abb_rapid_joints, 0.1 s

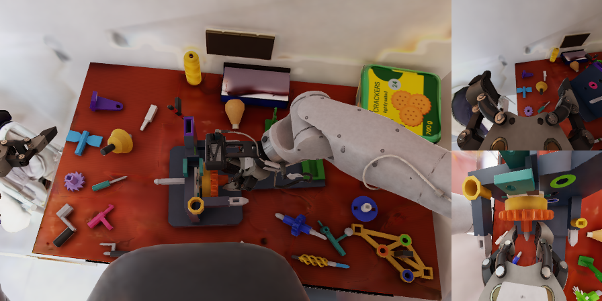R joints 44 -59 -45 -97 22 -43 31, 382 -28 138, -16 61 -77, 98 2 -19, 37. L joints 71 -61 -122 -132 35 -10 -76, 452 348 294, 93 -24 -27, -26 -97 -3, 121. Camera 167 -24 852, 37 0 -93, 0 -100 0
T_ROB_R: MoveAbsJ [44.2,-59.5,-44.5,-96.5,22.4,-43.2,31.0], vmax, fine, tool0;
T_ROB_R: g_MoveTo 36.8;
T_ROB_L: MoveAbsJ [70.8,-61.4,-122.0,-131.5,34.9,-10.0,-76.5], vmax, fine, tool0;
T_ROB_L: g_MoveTo 120.6;

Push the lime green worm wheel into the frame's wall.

T_ROB_R: MoveAbsJ [45.1,-57.2,-43.1,-95.5,25.6,-44.8,36.8], vmax, fine, tool0;
T_ROB_R: g_MoveTo 37.7;
